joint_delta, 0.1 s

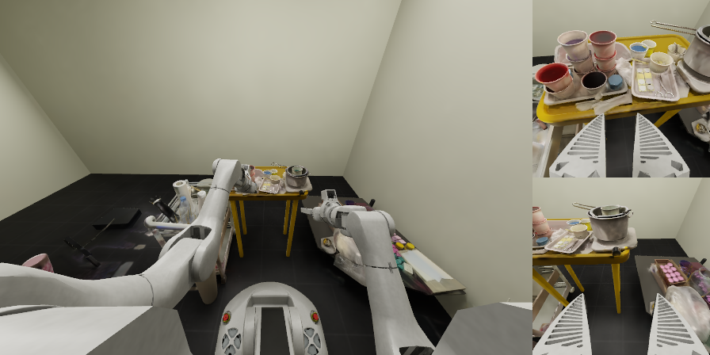R joints -77 1 0 -132 1 -75 -1, 432 -223 80, 76 1 -65, -1 -100 -2, 119. L joints 40 -5 8 -86 -3 76 4, 587 117 81, 64 -9 -76, -14 -99 0, 53. Base. Camera -114 27 636, 84 -1 -55, -1 -100 0

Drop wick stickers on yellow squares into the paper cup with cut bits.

L500500500500500500500501 B507493500
